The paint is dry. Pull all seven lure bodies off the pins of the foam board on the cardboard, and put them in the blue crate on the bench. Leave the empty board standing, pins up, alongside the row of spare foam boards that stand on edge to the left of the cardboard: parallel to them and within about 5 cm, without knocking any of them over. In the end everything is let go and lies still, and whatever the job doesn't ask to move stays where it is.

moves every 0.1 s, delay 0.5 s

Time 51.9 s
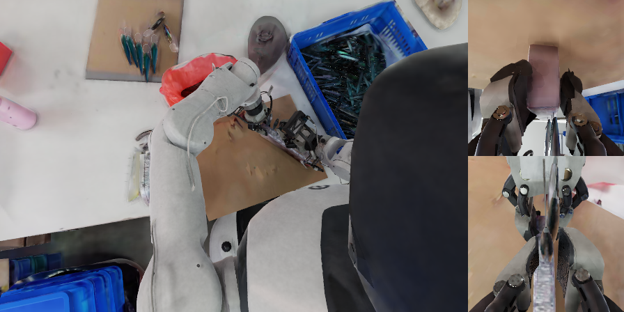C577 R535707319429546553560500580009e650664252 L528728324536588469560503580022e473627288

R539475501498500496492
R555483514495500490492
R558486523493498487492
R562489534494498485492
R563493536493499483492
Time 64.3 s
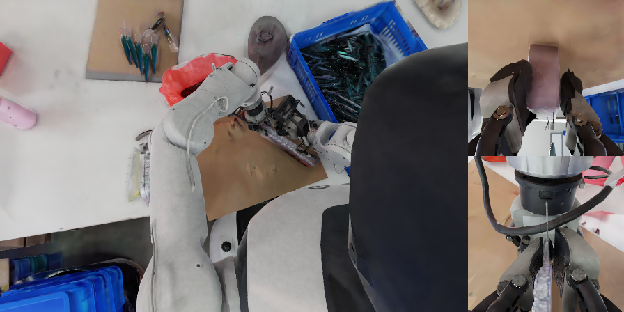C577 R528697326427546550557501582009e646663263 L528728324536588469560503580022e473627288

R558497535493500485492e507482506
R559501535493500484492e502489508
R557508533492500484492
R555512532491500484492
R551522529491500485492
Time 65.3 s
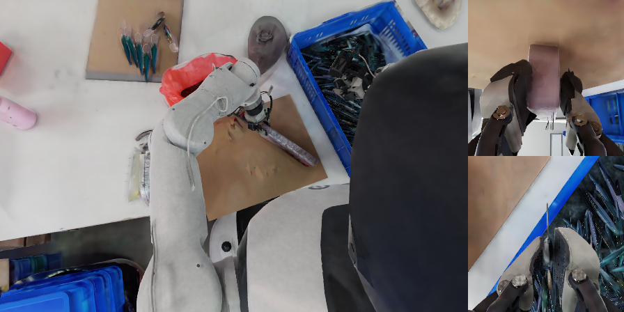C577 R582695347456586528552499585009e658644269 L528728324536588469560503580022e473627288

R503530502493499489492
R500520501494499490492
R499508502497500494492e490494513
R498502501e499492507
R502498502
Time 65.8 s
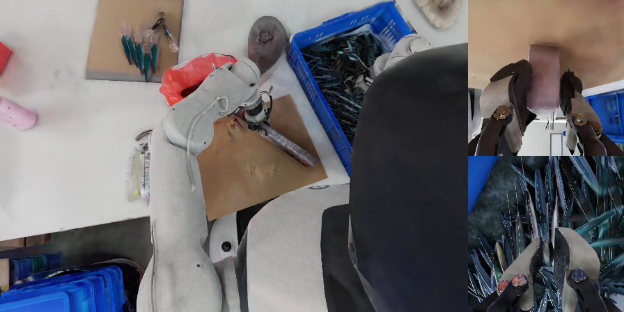C577 R600719355484598510550500586009e648648280 L528728324536588469560503580022e473627288

R502499501
hold
hold
hold
hold
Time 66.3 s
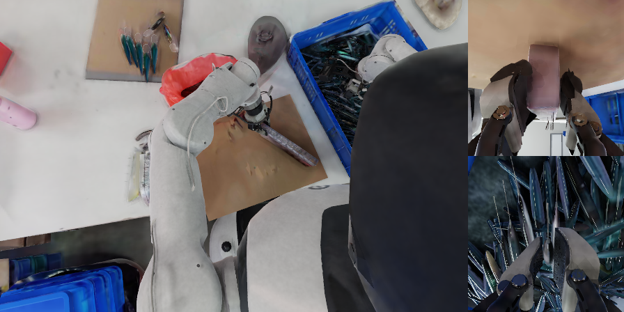C577 R599724356493600504549500587009e641649286 L528728324536588469560503580022e473627288

hold
R500500500500500500520 L500500500500500500527
R500499500500500500520 L500500500500500500527
R500487500500500500516 L500499500500500500519
R501475500e509483504 Le507492503
R500459502501500501540e512475506 L505499497503500504500e504483504
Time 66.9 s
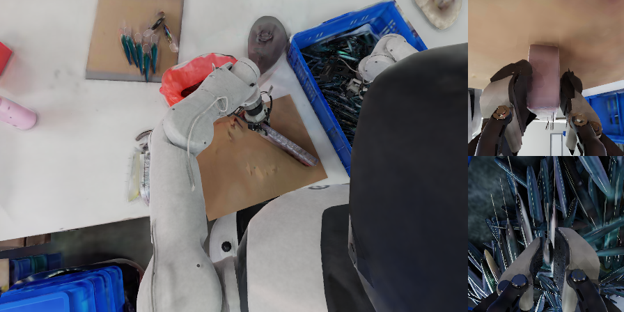C577 R600724356493600504550500587009e642649286 L528728324536588469560503580022e473627288

R502449503501499500540 L507499493507501509500
R501449503501499499529 L519495485508501509500
R500453503501500500510 L524494481509501510500
R500465503 L527495479509501510500e518475505
R503475503 L525498479509501511500e527477504
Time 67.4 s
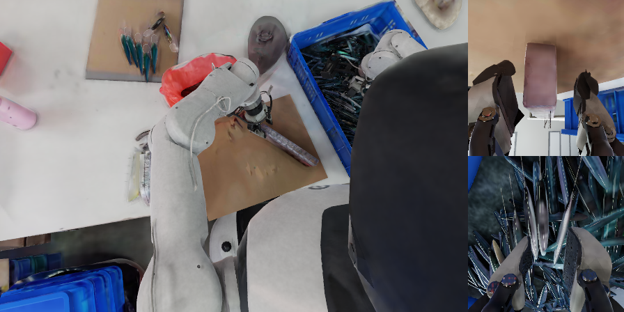C577 R599715355492600503550501587041e644644287 L528729325533590472560503580048e474624288

R502488501 L515501484508501512500
R502495501 L510501488507500510500
Re502485502 L504501494504500505465
Re503482503 L501501495500500501465
R503499501 L497502499499499500478
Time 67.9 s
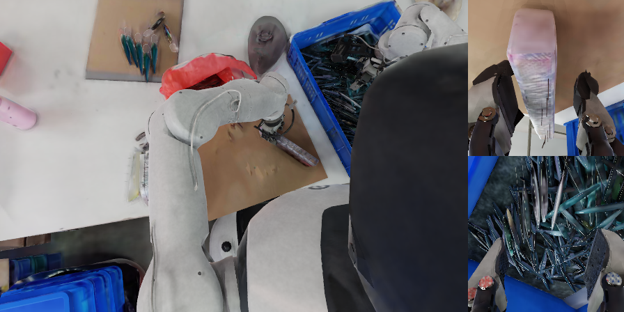C577 R599696356492600504550501587070e648633288 L538727318518598487559500580048e476616290

L497502499499499501490
L497502499499498501491
Re500490502 L498502498499498500492
R498499501e500491502 L499502499500499500492
R502498501
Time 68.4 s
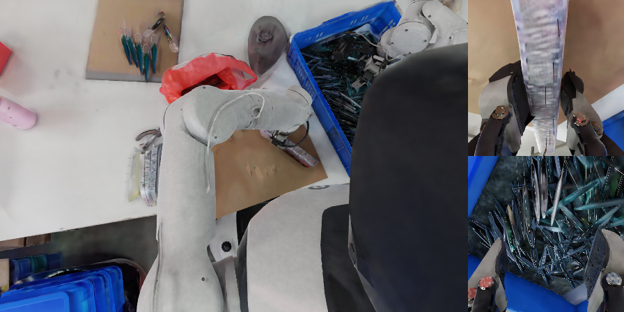C577 R600694356493600504550500587070e649627289 L542727314507600496561499579023e483612291

hold
hold
hold
hold
hold
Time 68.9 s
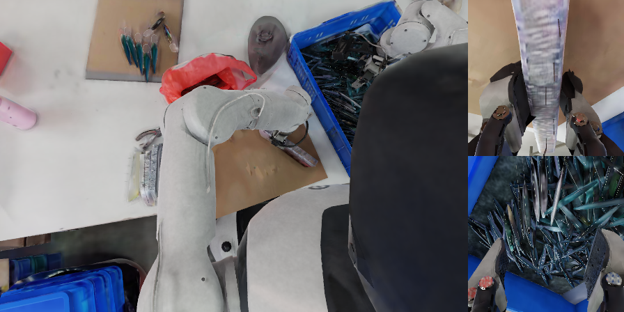C577 R599694356492600504549500587070e649626290 L541727314507600495560500580022e484612291

hold
hold
L494492499500502500490
L489485497
L476482496500508500490
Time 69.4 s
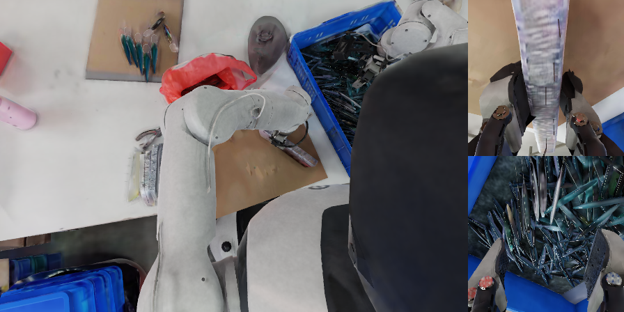C577 R600694356492600504550500587070e650625290 L541728314507600495560500580022e483612291

L467482495500513500490
L453485492500515500490
L446488489500517499490
L441491487499518500490
L442493487499518500490e468476488
L441496489500518500490e472478486
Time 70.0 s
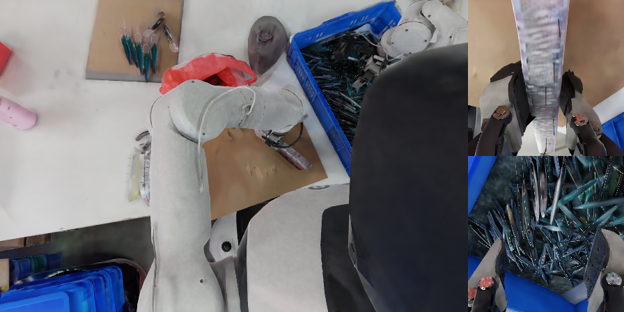C577 R600694356492600504550500587070e650625290 L532722312506600494569500572022e475605290

L439497489500519501490
L440499488499518500490
L441500489500517500490
L441502491500515501490e472493483
L444503491499514500490e472497483
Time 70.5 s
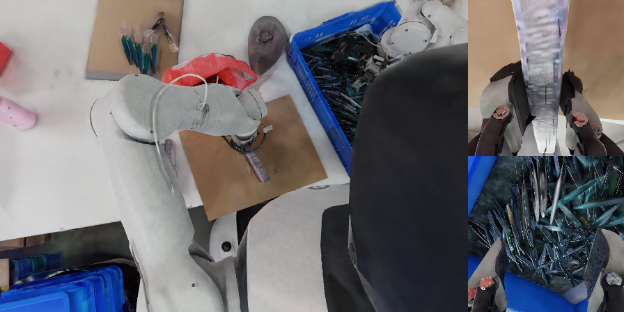C577 R600694356492600504550500587070e650625290 L506719307504600493588500547022e459596286

L455504493500509499490
L462504496500504500490
L473503498
L480502500
L490501501
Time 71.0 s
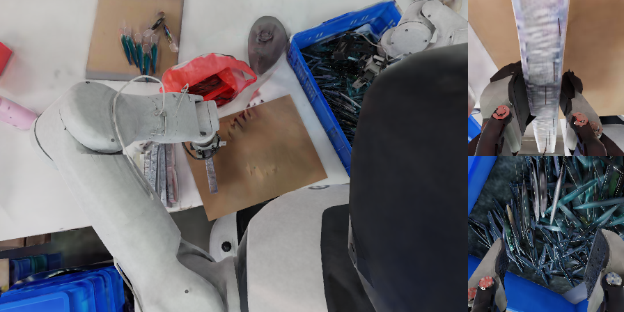C577 R600694356492600504550500587070e650625290 L475720302501600492599500515022e447589279

L497500502e495502497
L500499502
L501499502
L501499502
L501499502
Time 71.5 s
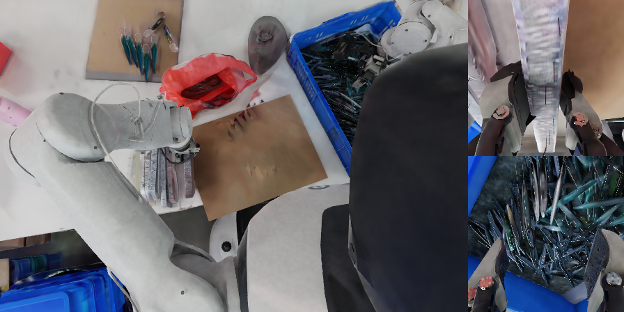C577 R600694356492600504550500587070e650625290 L460722299501600491600500509022e440589274

hold
hold
hold
hold
hold
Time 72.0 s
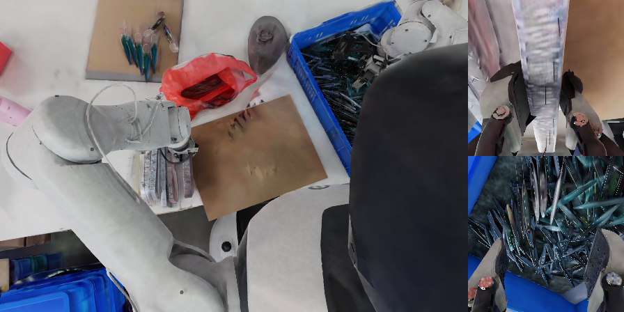C577 R600694356492600504550500587070e650625290 L460722300501600491600500509022e439590274

L495505499
L490510497500501500490
L490513496
L493513497500501500490
L497510499
L499508498
L500504499
hold
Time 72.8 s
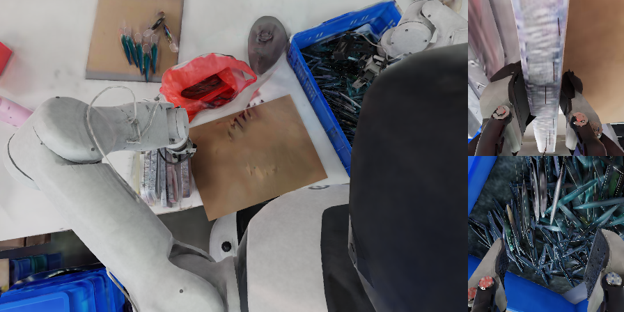C577 R600694356492600504550500587070e650625290 L457725299501600491600500508022e439591274

hold
hold
L500501500500500500514
L500501500500500500514
L500500500500500500510
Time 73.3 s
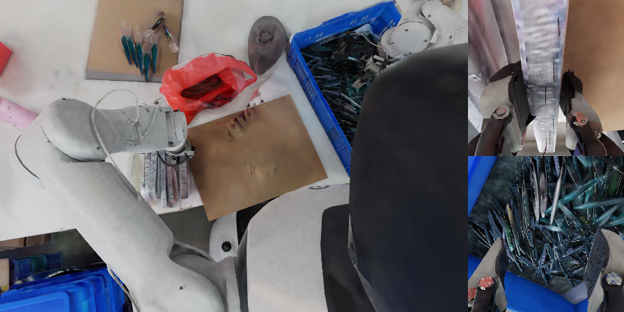C577 R600694356492600504550500587070e650625290 L456728299501600492600500508022e438594274

hold
L500493500
L501486500
L500476500
L499468500
L499464501500500500535
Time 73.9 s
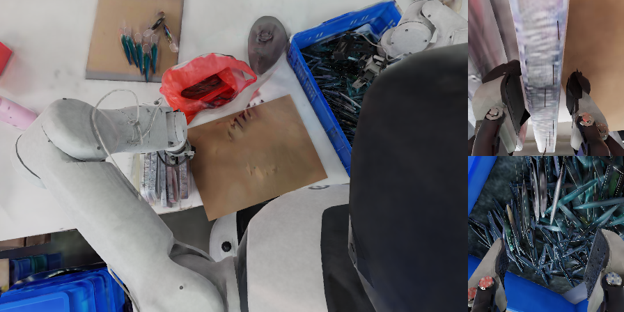C577 R600694356492600504550500587070e650625290 L456728299501600492600500507035e438592274

L500463501501500500535
L500471501501500501523e491483482
L500478501500500501506e491490485
L502489501
L501496502
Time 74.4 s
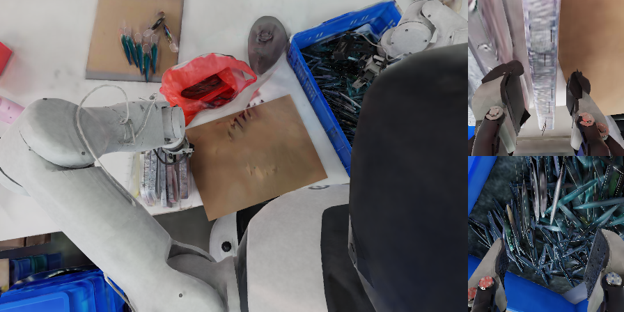C577 R600694356492600504550500587070e650625290 L456716299501600491600500507047e437585270

hold
hold
hold
hold
hold
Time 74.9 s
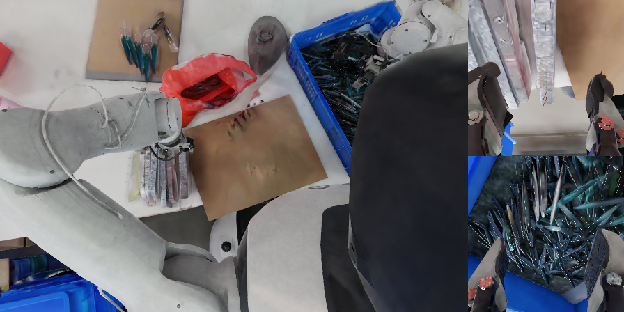C577 R600694356492600504550500587070e650625290 L456707299500600491600500507070e435579265

hold
hold
hold
hold
hold
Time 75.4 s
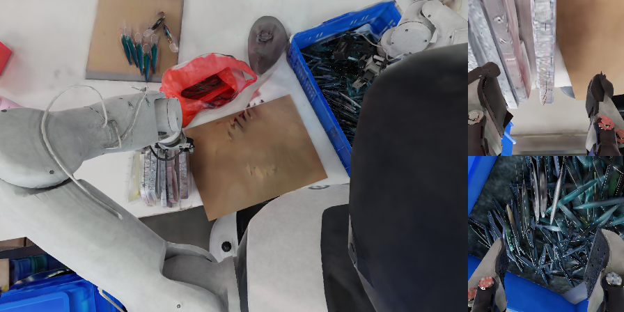C577 R600694356492600504550500587070e650625290 L456707299500600491600500507070e435579265

hold
hold
hold
hold
hold
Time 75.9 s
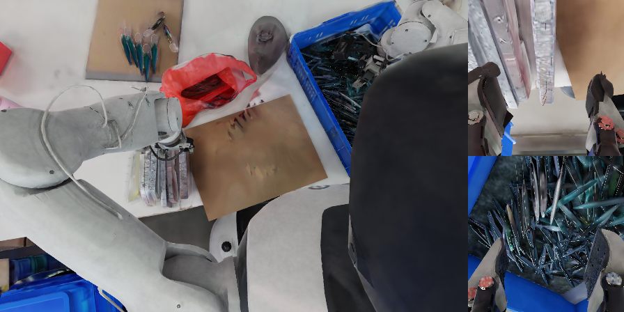C577 R600694356492600504550500587070e650625290 L456707299500600491600500507070e435579265

done
